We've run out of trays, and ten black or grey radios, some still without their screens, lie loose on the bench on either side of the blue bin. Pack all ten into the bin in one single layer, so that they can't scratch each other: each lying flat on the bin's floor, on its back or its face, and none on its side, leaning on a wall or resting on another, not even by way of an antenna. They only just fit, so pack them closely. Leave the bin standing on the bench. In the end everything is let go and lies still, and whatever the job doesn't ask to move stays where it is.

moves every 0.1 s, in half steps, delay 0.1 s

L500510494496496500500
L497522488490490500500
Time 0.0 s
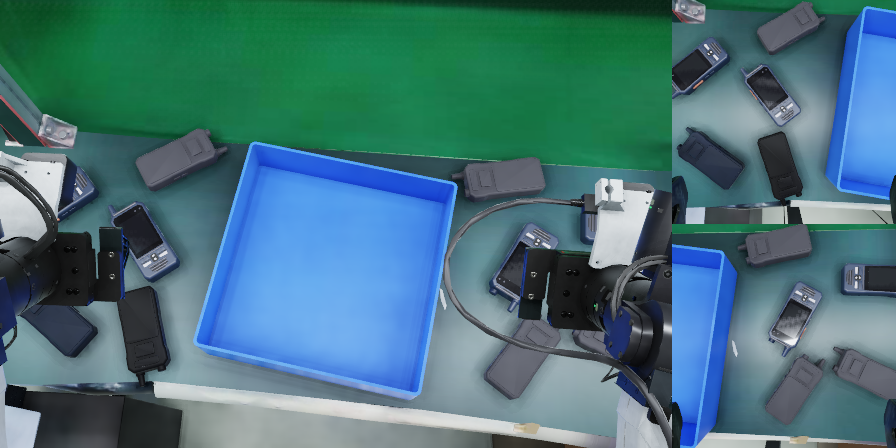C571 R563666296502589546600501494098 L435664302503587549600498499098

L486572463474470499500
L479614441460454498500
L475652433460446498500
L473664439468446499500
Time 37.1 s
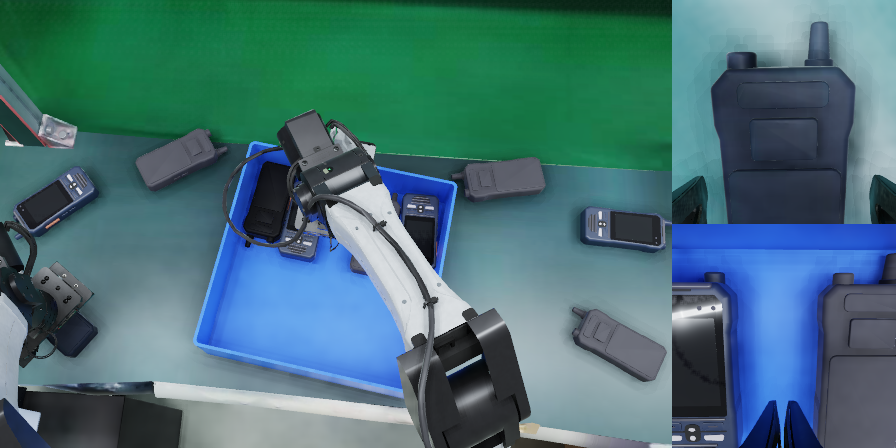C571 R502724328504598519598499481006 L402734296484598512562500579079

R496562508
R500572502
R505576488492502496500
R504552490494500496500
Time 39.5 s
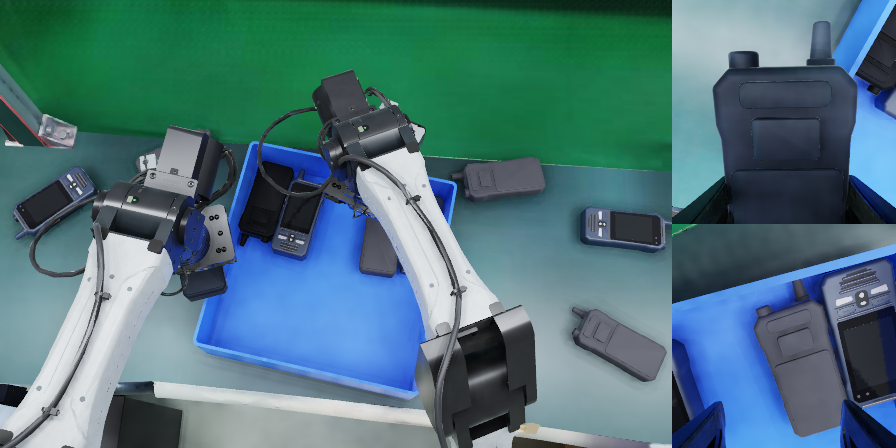C571 R522710335512598515584498445066 L464705315495598518598502519053

R699480565510616500513 L679514566510548492490
R703514563510614500506 L681534568511548487490
R701536559514612499500 L679546564509550486490
R650554537510588498500 L630536542505538488490
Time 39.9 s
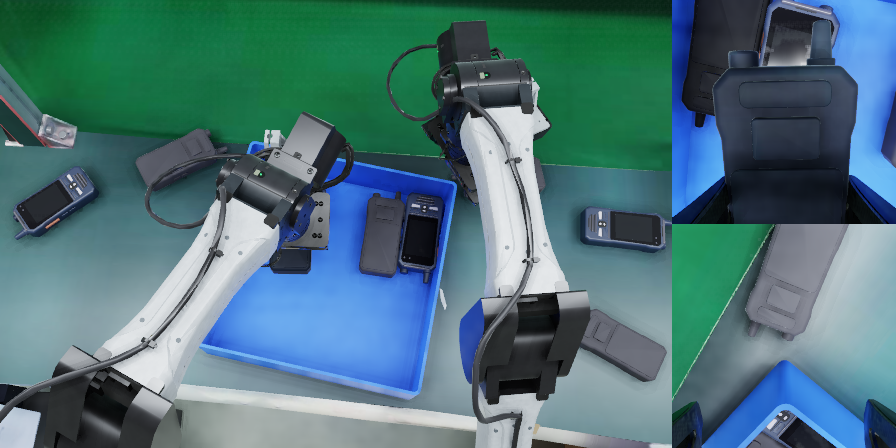C571 R558712346519598508531502405079 L497716325504598521599499489053

R599562521504566498500 L585520528506528492490
R532546507500534498500 L535506510504514500490
R486530505498512498500 L506498508504506504490
R484512499 L498490508506502502490
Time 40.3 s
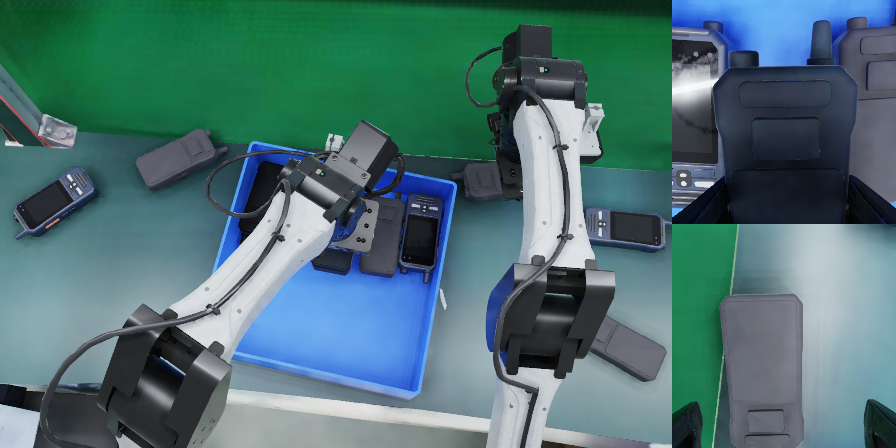C571 R566720347520598504512501401079 L502722325504598519598499481053

R486508499 L498488510
R496508496 L500488508
R502506496 L500488504
R504508496 L502488504
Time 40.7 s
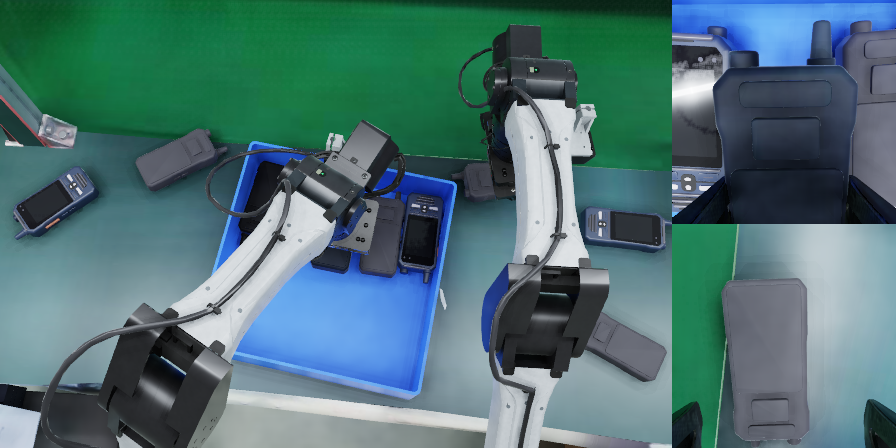C571 R563720347520598504512501401079 L502722326504598520598500480053

R504506496 L502488504
R504506496 L502488504
R502506498 L502488504
R502506498 L502488504
R502506498 L502488504
R504506498 L502488504
R504506498 L502488504
R502506498 L502488504
R502506498 L502490504
R502506498 L502490504
R510514502 L502492502
R516522505 L502494502
R525546515 L502504500
R531566521 L502516496
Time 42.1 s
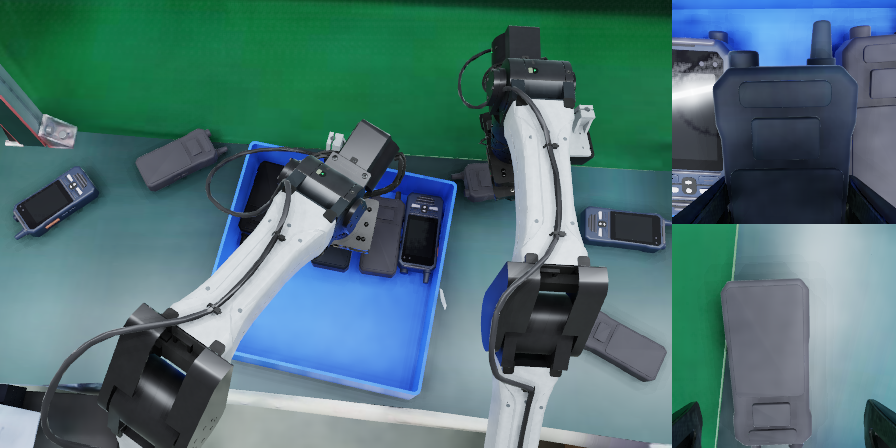C571 R564724349521598504512502401079 L502722327504598521598500481053

R523558513 L498522502
R520540503494498498500 L494520508
R508512502 L493514522498498500490
R500498506502494498500 L493516526496496502490
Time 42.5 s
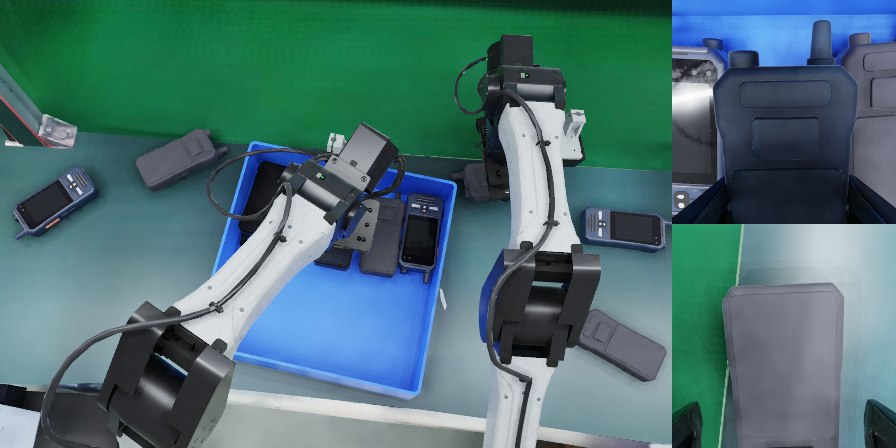C571 R564731350520598502512500401079 L502724327505597522598500480053

R500498508504494498500 L495518526
R506502502 L497512518
R506510496496496498500 L504508506500500500490
R506514494494496498500 L512510499500504500490
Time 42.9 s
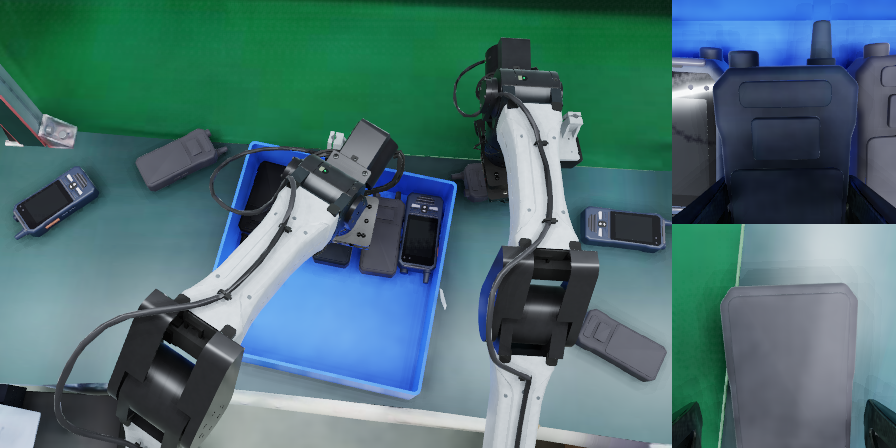C571 R564733351520598502512500401079 L502726329504598521598500481053

R506510498 L510510500
R504510498 L506510500
R506506500 L504512498
R506500500 L504512498
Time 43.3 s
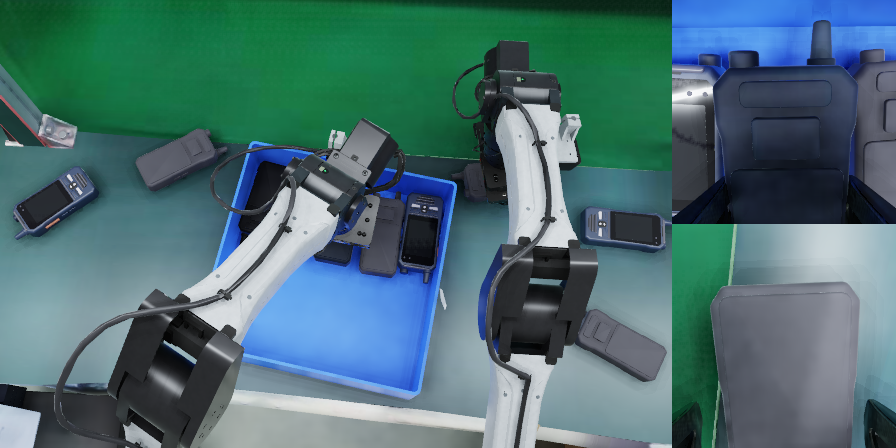C571 R564734350520598501512499401079 L502726330504598522598500480053

R506500500 L504512498
R506500500 L504512498
R506500502 L504512498
R506500502 L502510498
R506500502 L502506498
R506500502 L502506498
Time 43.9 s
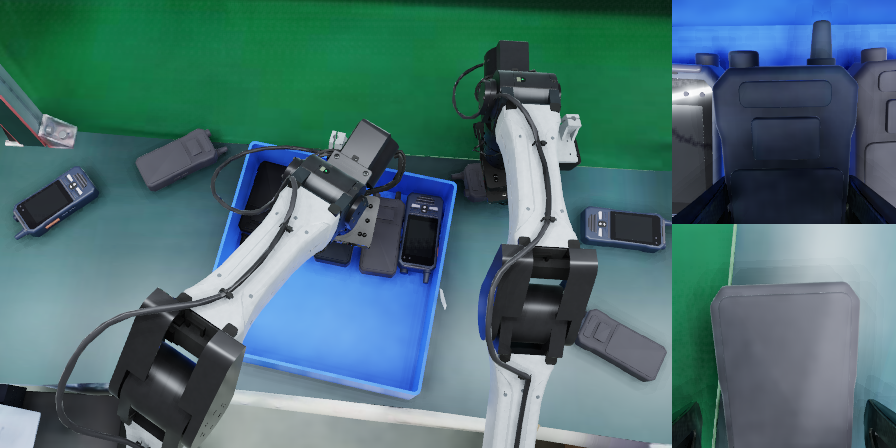C571 R564734350520598501512499401079 L503727330504598521598500480053

R506500502 L502506498
R506500502 L502506498
R504500502 L502506498
R506500500 L502506498
R506500502 L502506498
R506500500 L502506498
R506500500 L502504500
R506500500
R506500500
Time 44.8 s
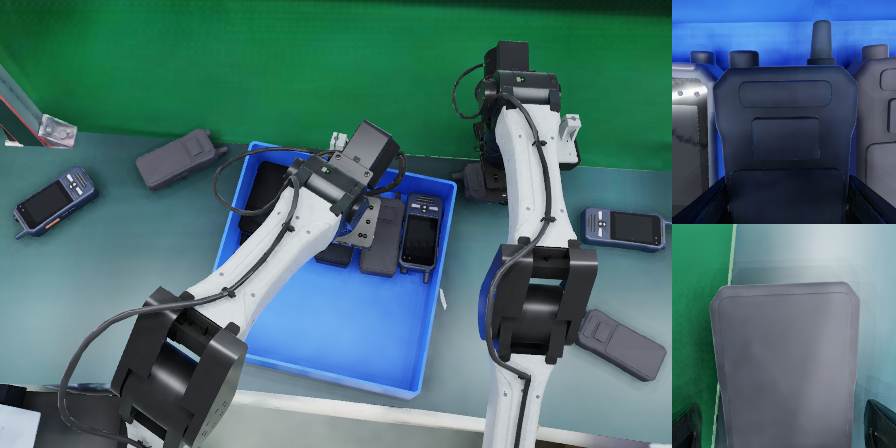C571 R564734350520598501512499401079 L503728329503598520598501480053

R506500500
R506500500
R506500500 L502500500
R506500500 L502504500
R506500500498496498460 L502512500
R506500500498496498460 L500524498
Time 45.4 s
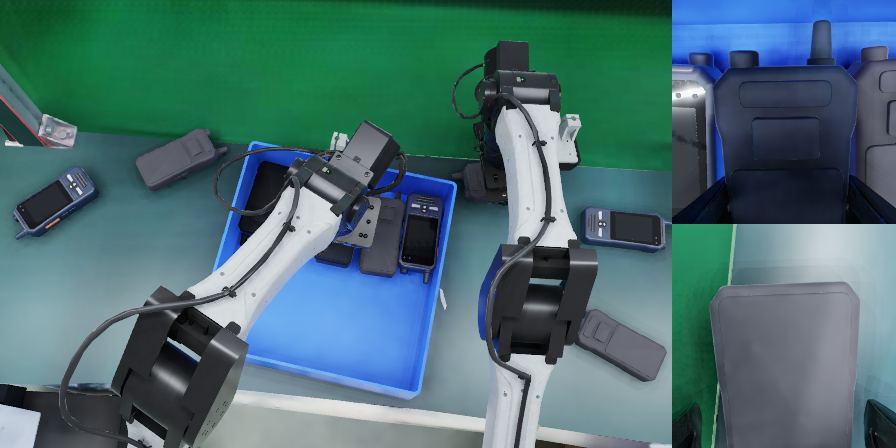C571 R564734350520598501512498401056 L503728330504597522598500480053

R506500502500496498480 L496530494
R506498502500496498484 L494534490
R504488502500496498484 L494524492
R504474502502496498484 L496516494
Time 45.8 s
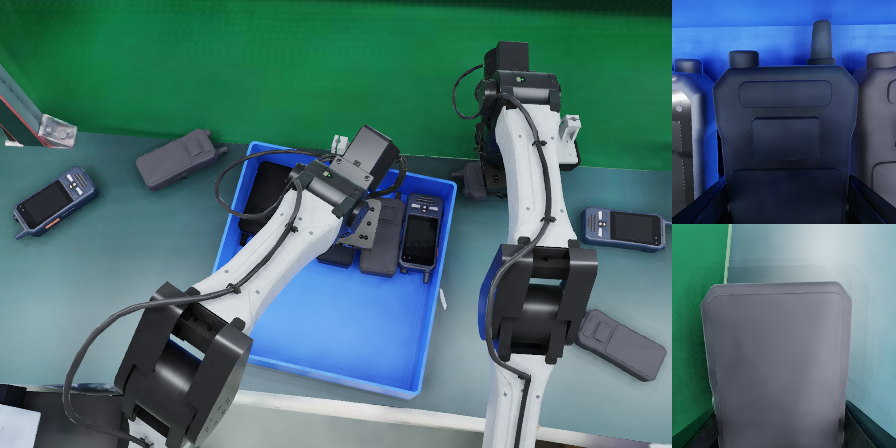C571 R564734350520598501512498401054 L503732330504598521598500480053

R506420506514496497490 L496508494498498500514
R506368508524496495490 L496508494498498500505
R500320504534492494490 L496498492
R494280504544488492490 L498488492
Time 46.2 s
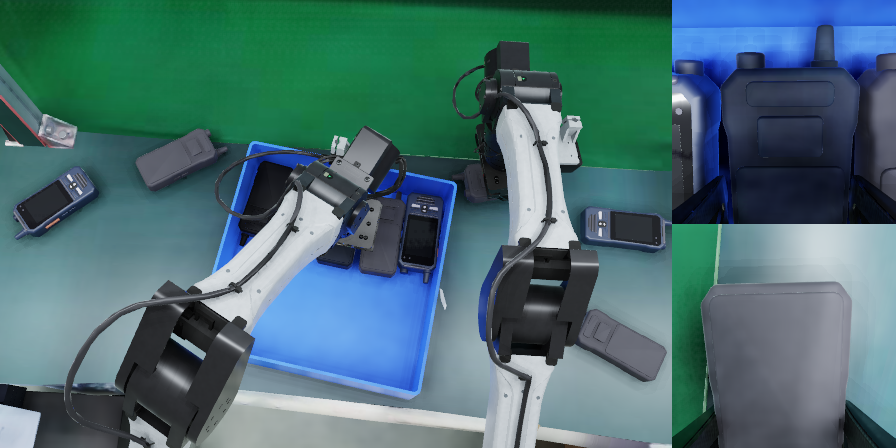C571 R564725349521598505512502401054 L503732331504597522598501480058

R467306470522466495490 L492438494496504500500
R437360431492446496490 L486388499498506498500
R407420402484422497490 L453360524504520496500
R391452391492408498490 L422348546508532492500
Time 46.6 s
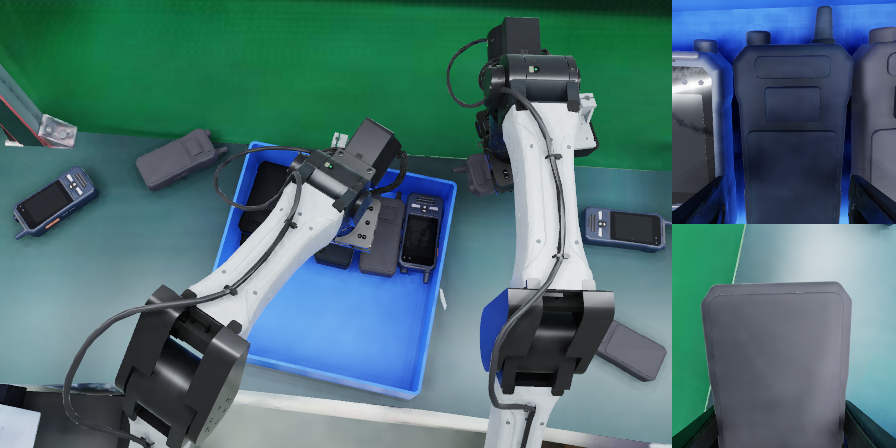C571 R553709337520598504537496407054 L499720330502599516597503474058

R384454367500400502490 L373380564510550490514
R382448361506396504490 L349416571510564490514
R380450361508396508490 L339452561506578494515
R377458359506396510490 L342468557504586494508
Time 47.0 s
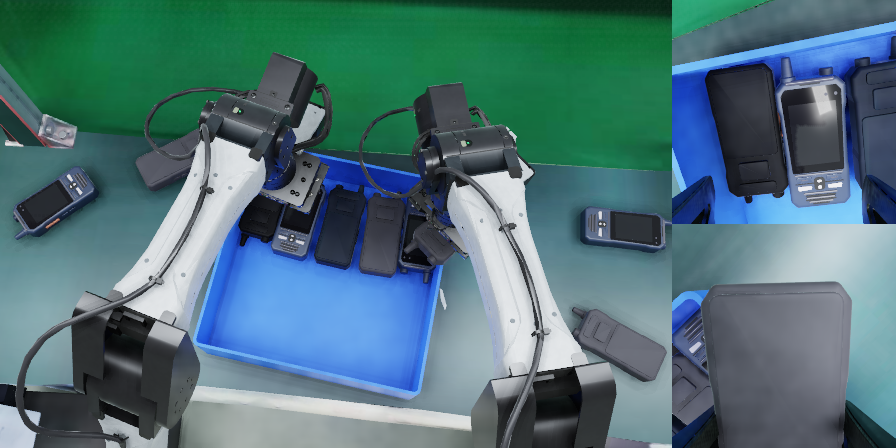C571 R533705313514598513579497439054 L472708342508598518588501452077

R388488377507406512490 L345498561504588492500
R401512394509418512490 L343532559502588490500
R439550433504444508490 L362552548499576488500
R466574460502466504490 L384556539503566486500
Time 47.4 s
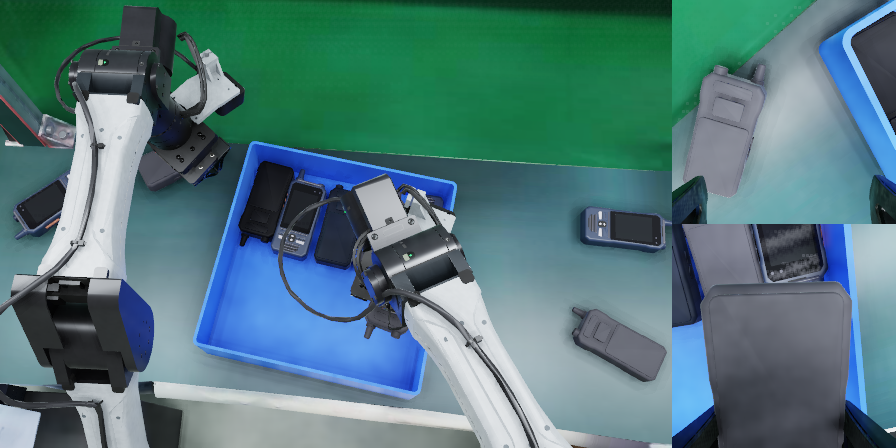C571 R519709298503598519596502471054 L446712351515598512569499427079

R495568486500482498490 L439534525507550488500
R508552492500490492490 L480516511506536492500
R504524502502492494490 L512508503504526496500
R504512502502494496490 L526516503502518500500
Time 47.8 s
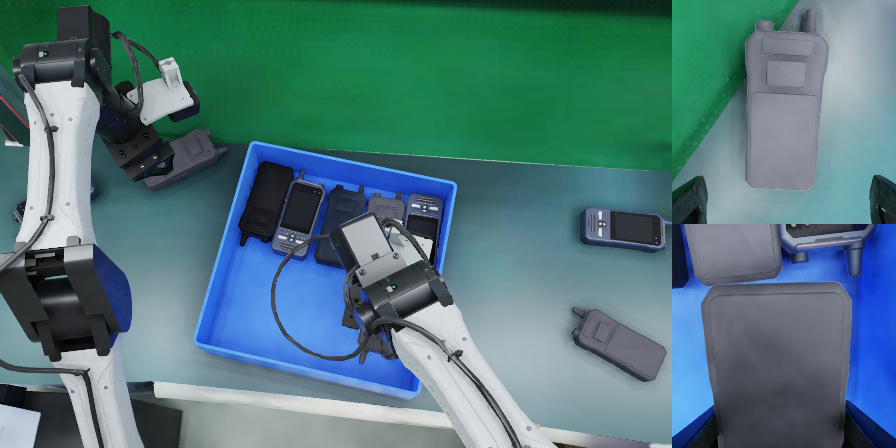C571 R519720296504598517597500476054 L437718354519598511553499415079

R502500502502494498490 L526518499498512498500
R500494504504494498490 L518516493496506498500
R500494504504494498490 L508510492
R500494504504496498490 L502512492494500496500
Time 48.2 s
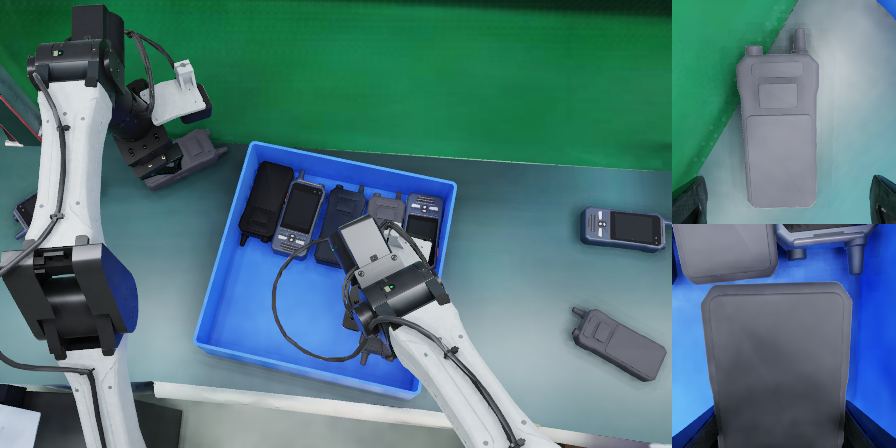C571 R519721296505598517597500476054 L440719355518598511549501413079

R500494504 L500510492
R500494504 L500510492
R500494504 L502508494
R498494504 L502508494
R498494502 L502506494
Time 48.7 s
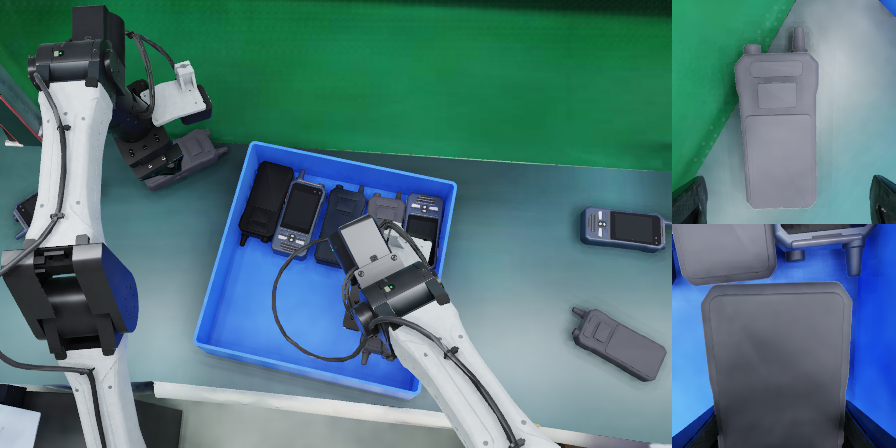C571 R519721296505598518597499477054 L440719355518598511548500413079

R498494502 L502506494
R500494502 L502506496
R500494502 L502506496
R500494502 L500506496
R500494502 L500506496
R500494502 L500506496
R500494502 L502504496
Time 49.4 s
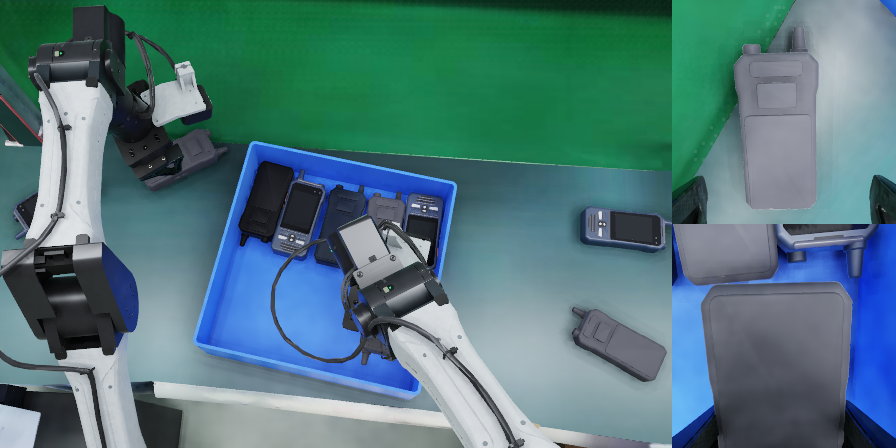C571 R519721296505598518597499478054 L440719355518598510548500413079

R500494502 L502504496
R500494502 L502504496
R498494502 L502500496
R498496502 L504500496
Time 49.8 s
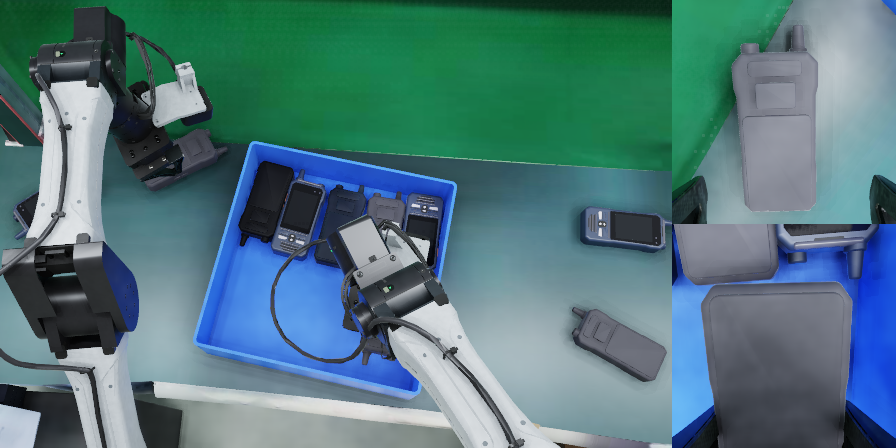C571 R519721296506598518598499478054 L440720355518598510548500413079

R498496502 L504500496
R498496502 L504500496
R500496500 L502500496
R500496500 L502500496
R500496500 L504500496
R500500496 L506508500
R500502490 L506518504
R499520482 L506544510498498498500
R499534476 L509570514
R501544480 L508574504494496496500
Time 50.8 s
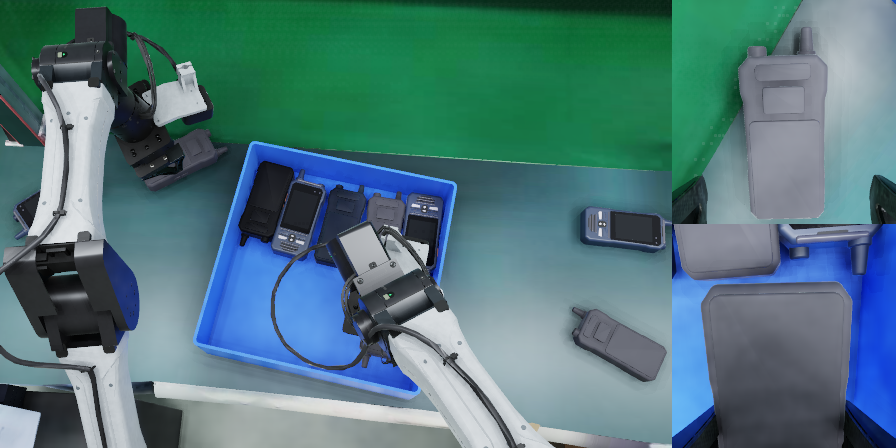C571 R519724294505598520598499480054 L440723357518598513548502413079

R501546486 L508568492492496496500
R502534494 L508546490494496496500
R502526494 L508528490496496496500
R502522494 L508516494
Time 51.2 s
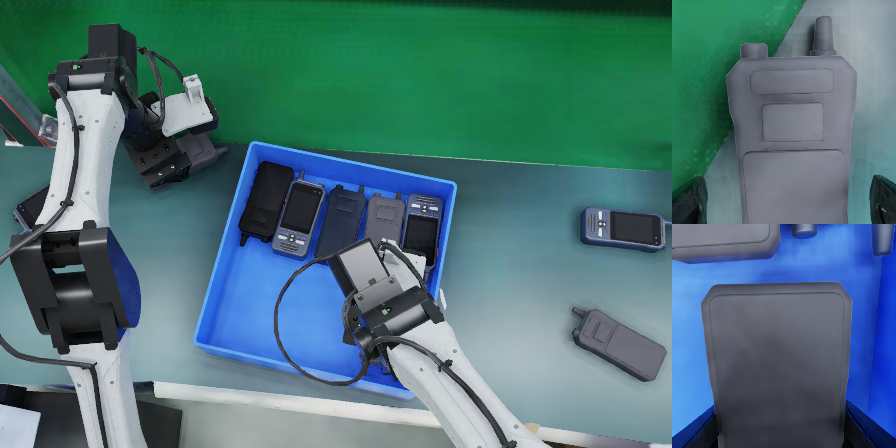C571 R519729293504598521598500480054 L440733357518598510549500413079

R502520496 L508512494
R502518494494502498490 L506508496
R502518494494502498490 L506506494
R502518494494502498490 L506504494
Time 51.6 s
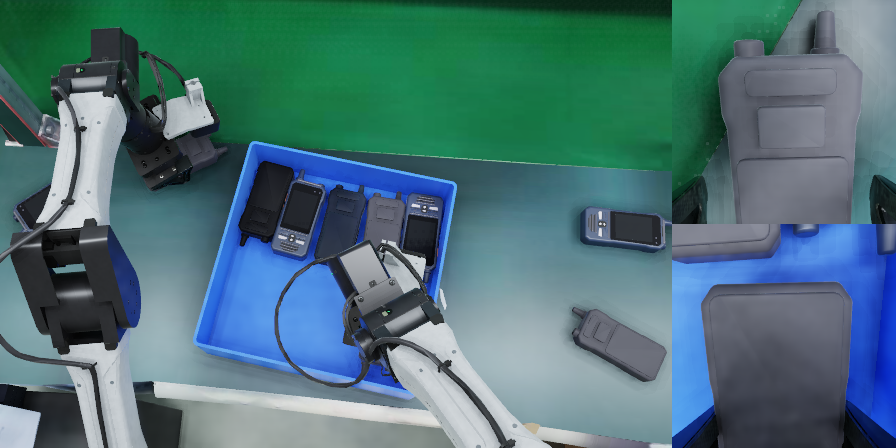C571 R519730293504598521598500480054 L440733357518598510549500413079

R502516494494504498490 L506504494
R502516494494504498490 L508504494
R502514494494502498490 L508502496
R502514494494502498490 L506502496
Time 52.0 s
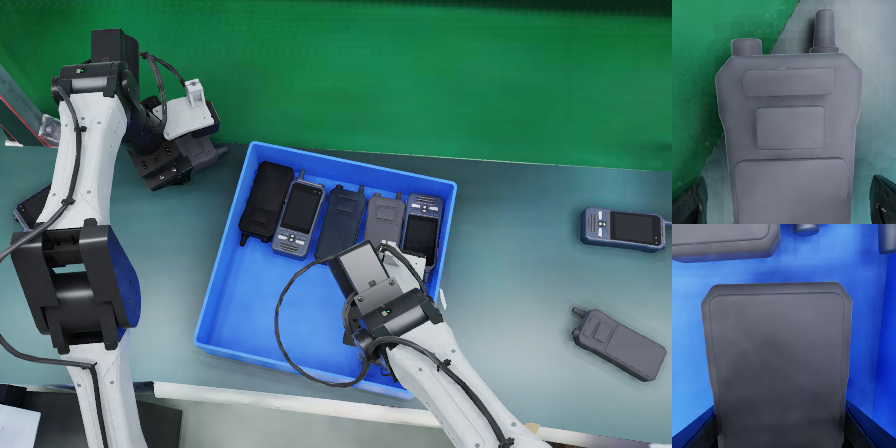C571 R519730293504598521598500480054 L440734357518598510549500413079

R502514494494502498490 L506502496
R502514494494504498490 L506502496
R502514494494504498490 L506500496
R502510496 L506502496
R502508496 L506500496
R502508496 L506500496
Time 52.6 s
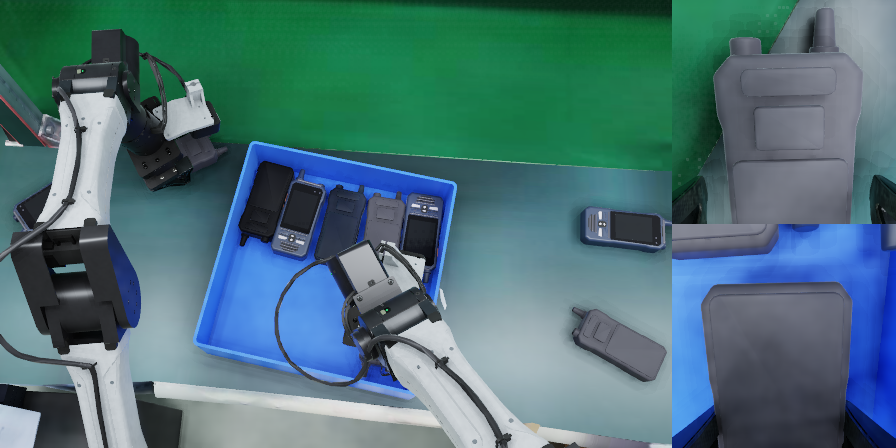C571 R519731293505598520598499480054 L440734356519598509549499413079

R502508496 L506498498
R502508496 L506498498
R502508496 L506496498
R500506496 L506498498
R500504498 L506496498
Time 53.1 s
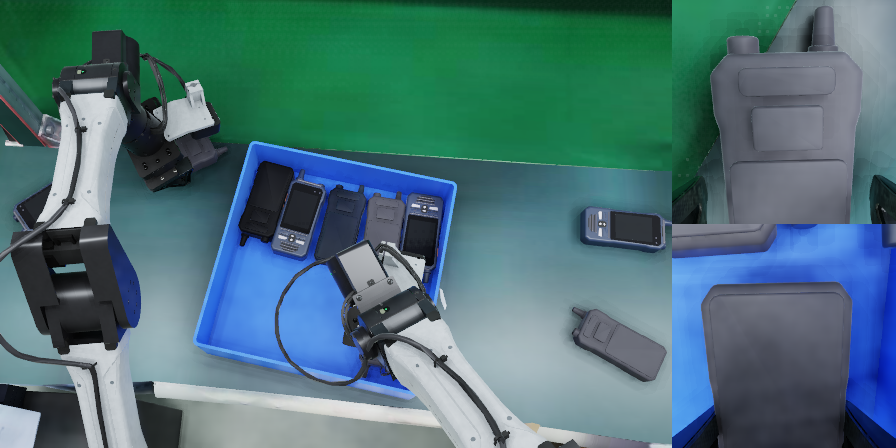C571 R519731293505598519598499479054 L440734356519598509549499413079

L506498498
L506496498
L506496498
L506498498
R500504498 L506498498500498498460
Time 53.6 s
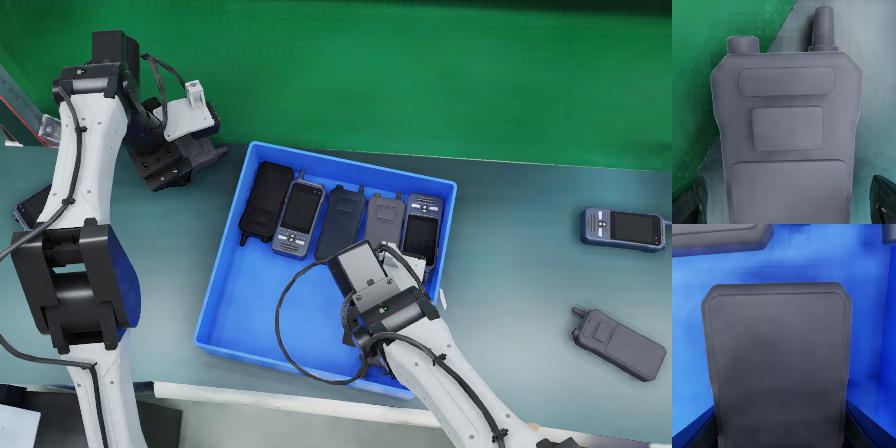C571 R519732293505598519598499479054 L440734356519598509549499413079

R500510498 L506496498500498498460
R500514498 L506496498500498498480
R500518498 L506496500500498498485
R500512498500500502505 L506484500500498498485
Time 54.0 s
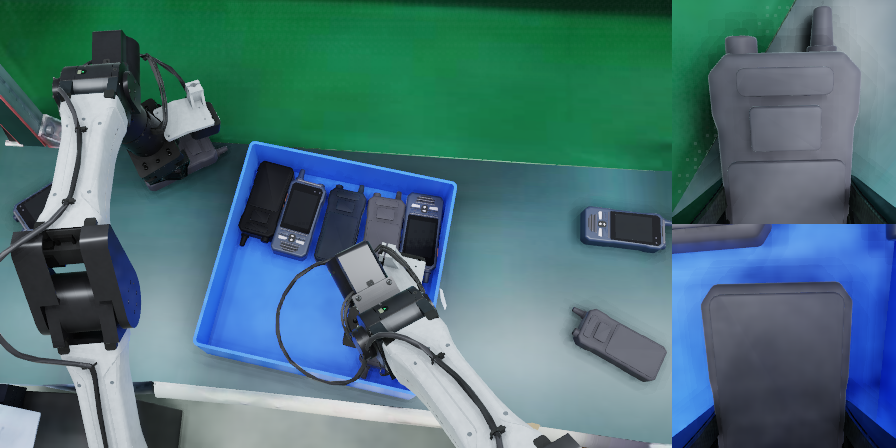C571 R519733293505598518598498479054 L440734356519598509549499413053

R500508498 L506472500500498498485
R500506498500498502514 L506418502506498498490
R500504498500498502510 L504366510516498499490
R500470498 L512332503524492499490
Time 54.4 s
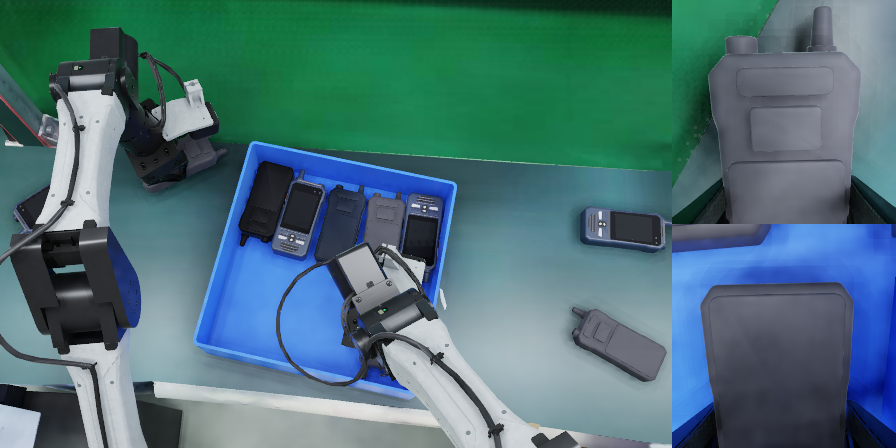C571 R518733293504598519598500478065 L440728354519598506549496413053

R506438496 L522312491528486499490
R506384504502500500500 L547334442514468499490
R505344516508502502500 L566358409504452500490
R528358543516516505500 L584406368498434498490
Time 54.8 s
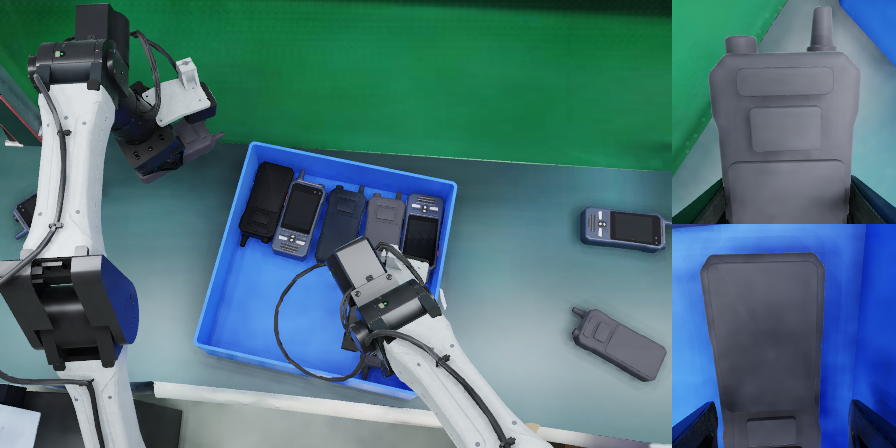C571 R520718291507599514597497478064 L448707344517598511561499421053

R559394553516532505500 L587448354500422498490
R613444559510554502515 L585470344500414500490
R643470567508570500515 L581474342502410500490
R664484573506580500508 L573496356508412500490
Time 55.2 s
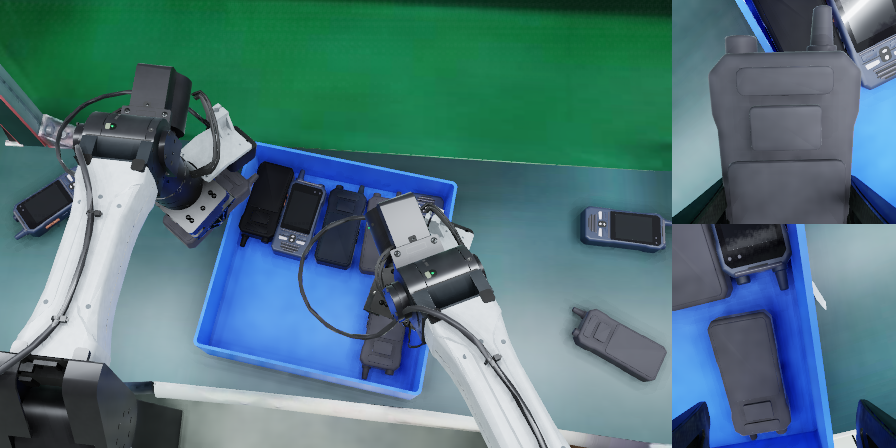C571 R534708299509598517589500454078 L463705321512598513581498441053

R667492570504582498500 L564522369510412498490
R669494568502584498500 L538548408508428498490
R669490568502584498500 L517560441508442498490
R679490566504588498500 L499546478508458500490
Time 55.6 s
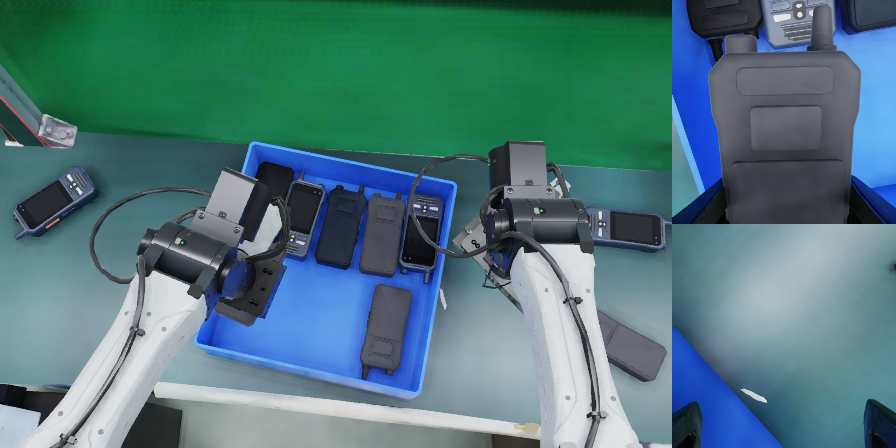C571 R566709313516598509554498416079 L475716302508598518596498471053

R689490563504592496500 L487528489506472502490
R693514555504594496500 L490512500504484502490
R693542553504594496500 L492510500502490502490
R650556539502576496500 L494504502502494502490
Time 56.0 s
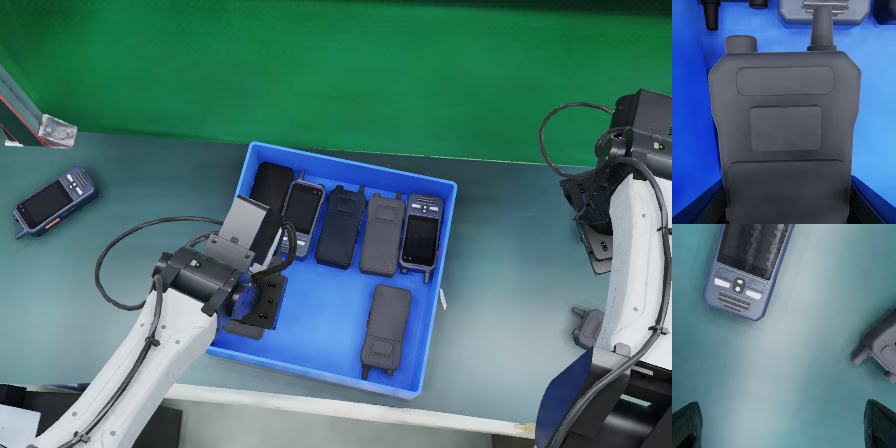C571 R594711322519598501513498401079 L474719301506598519598498478054

R612554533502560496500 L494504500502496504490
R549536528502534496500 L494502500
R507522530504514496500 L494500500
R497510518504506496500 L494500500
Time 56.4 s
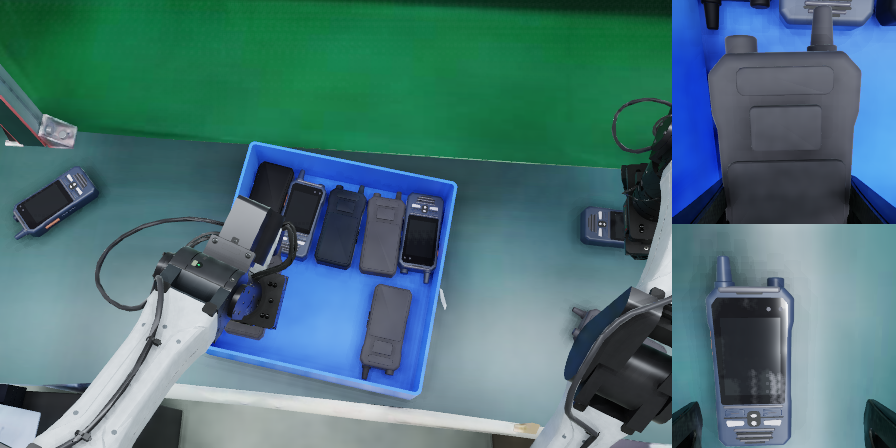C571 R606721326519598495489497401079 L474720301505598519598499479054

R495502514 L494500500
R500502510 L494500500
R502502506 L494500500
R504502504 L494500502
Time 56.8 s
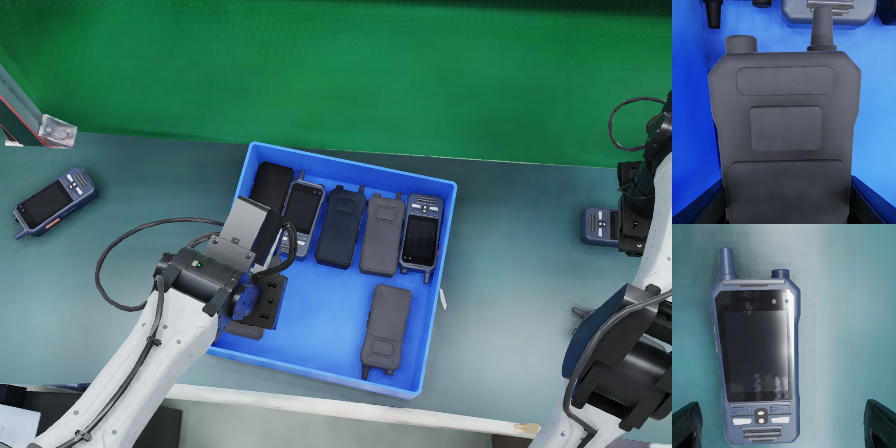C571 R605721327520598496488498401079 L473720301504598519598500479054

R504502504 L496498502
R504502504
R504502504
R502502504
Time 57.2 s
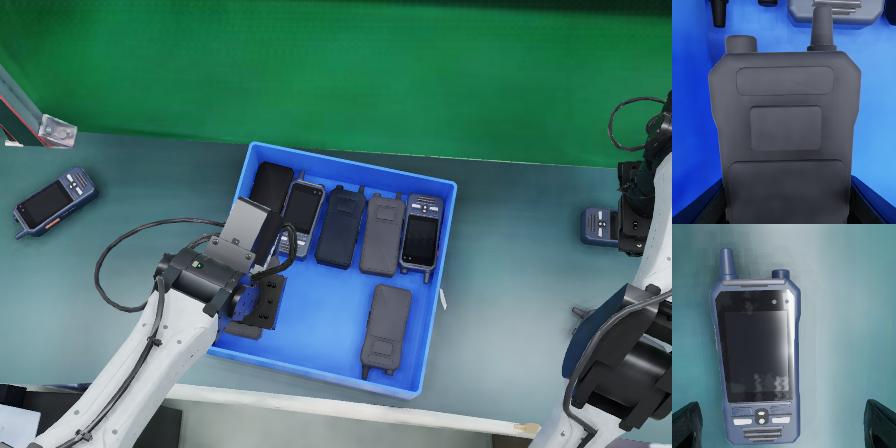C571 R605721327520598496488498401079 L473720301504598519598500480054

R502502504
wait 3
R500502504
hold
hold
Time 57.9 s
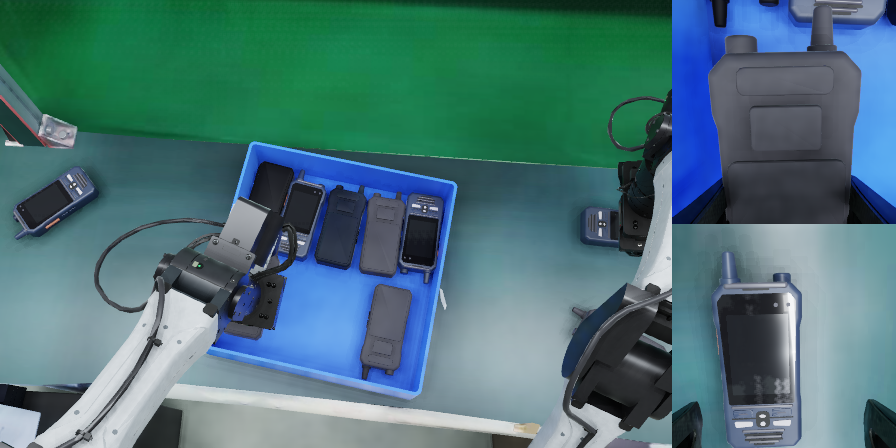C571 R605721327521598495488498401079 L473720301503598519598501480054

hold
hold
hold
hold
hold
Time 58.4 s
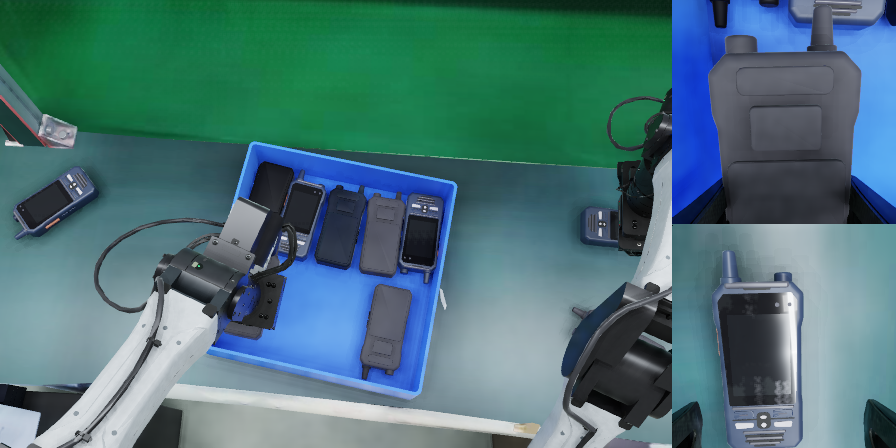C571 R605721327521598496488498401079 L473720301504598519598500480054

hold
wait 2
R502508504 L500504496
R504516508 L500508490
R507542516 L497526482
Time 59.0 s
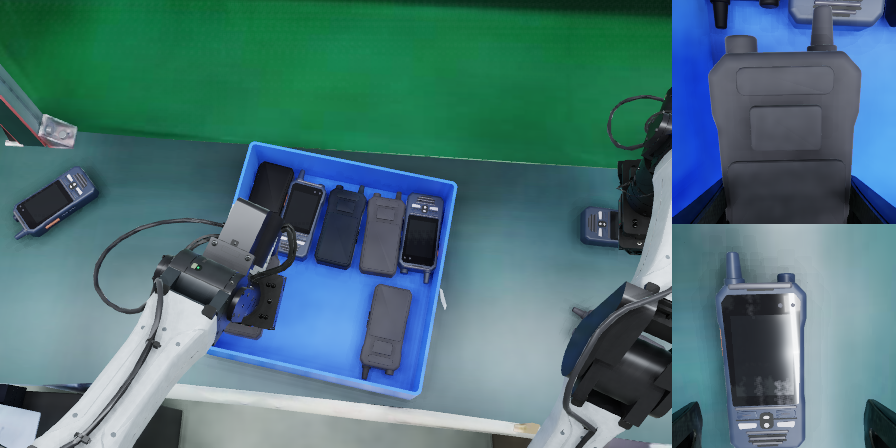C571 R606722328521598496488498401079 L473720301504598520598500480054

R509562520500498502500 L499542478
R507560512 L499552482
R500552498494498504500 L499554486
R496536490494498504500 L500540494
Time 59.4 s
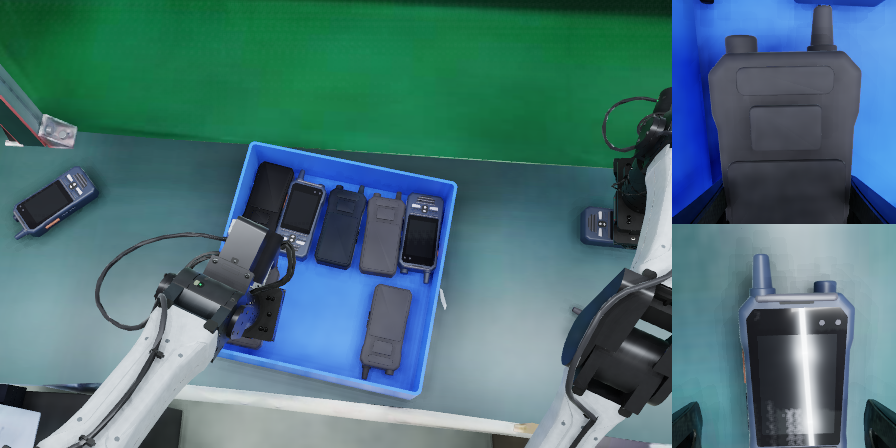C571 R608729332522598498488501401079 L473727299505597522598500480054

R493530486494498504500 L500534492
R493528484494498504500 L500528494494500502490
R493526484494498504500 L500526494492500502490
R493520486494498504500 L500524494492500502490
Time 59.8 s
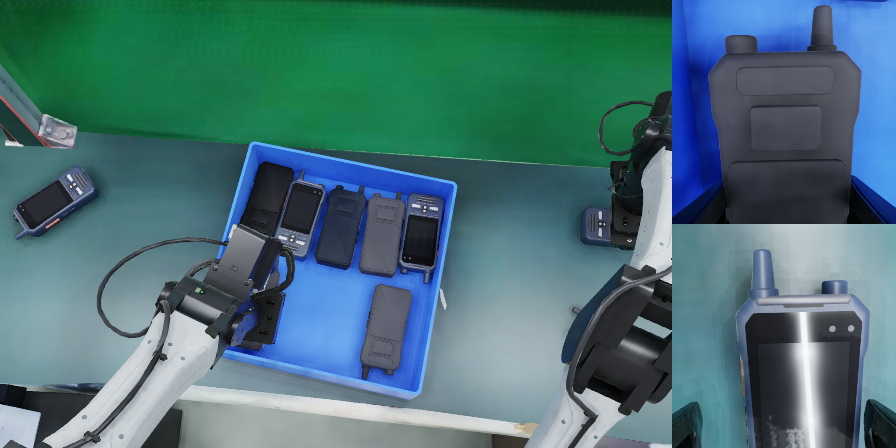C571 R608732332522598498488501401079 L473729299505597523598500480054

R493518486494498504500 L500522494492500502490
R495516486494498504500 L500520494494500502490
R493516486494498504500 L500518494492500502490
R493516486494498504500 L500518494492500502490
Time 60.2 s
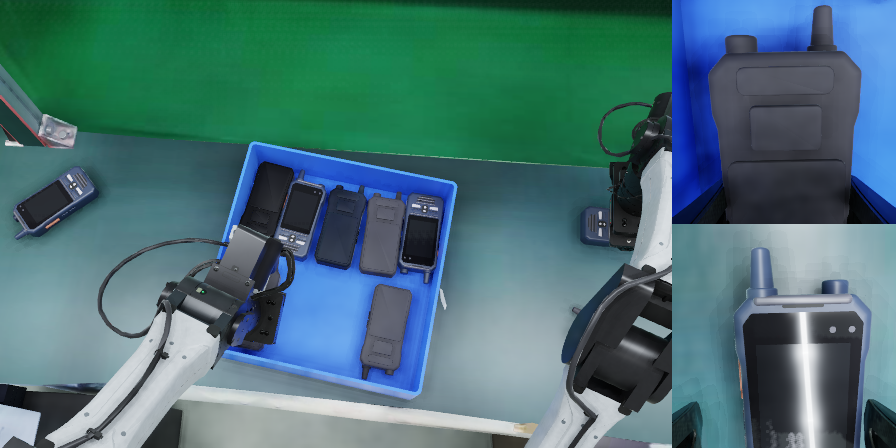C571 R608732332522598498488501401079 L473730299505597523598499481054

R493516486494498504500 L500518494492500502490
R495516486494498504500 L500516494494500502490
R493516486494498504500 L500516494494500502490
R495512488 L500516494492500502490
R496512490 L500516494494502502490
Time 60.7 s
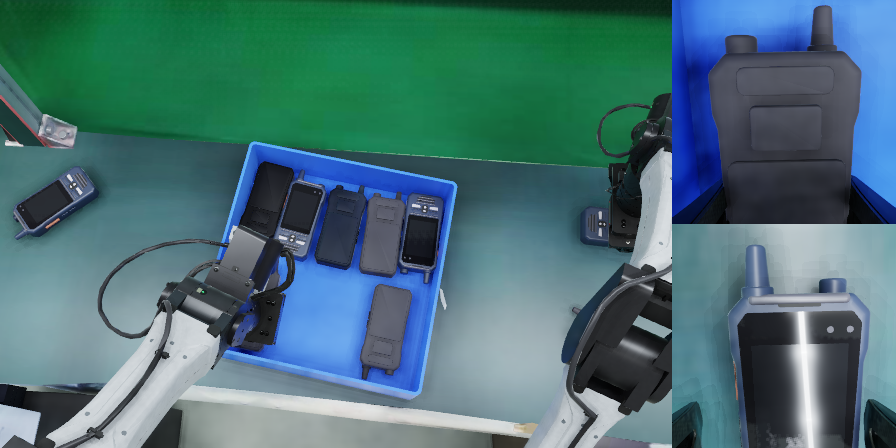C571 R607733332522598497488500401079 L473730298505597522598499481054

R496510490 L500514494494502502490
R496510490 L500516494494502502490
R496510490 L500514496494502502490
R496510490 L500514496494502502490
R496510490 L500514496494502502490
R496510490 L500514496494502502490
R496510490 L500514496494502502490
R496508492 L500512496
R498506494 L502508498
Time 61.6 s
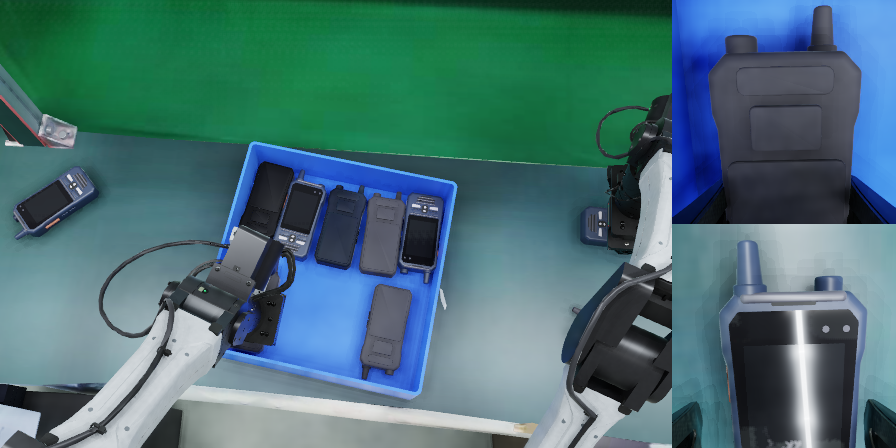C571 R607734331521598496488499401079 L472732298504598520598500481054

R498504496
R498502496
hold
hold
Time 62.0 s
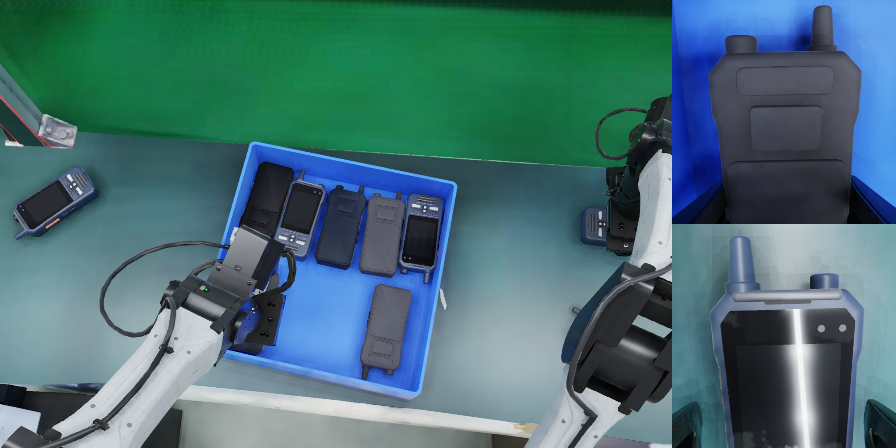C571 R607734331521598496488498401079 L472732298504598520598500481054

hold
hold
hold
hold
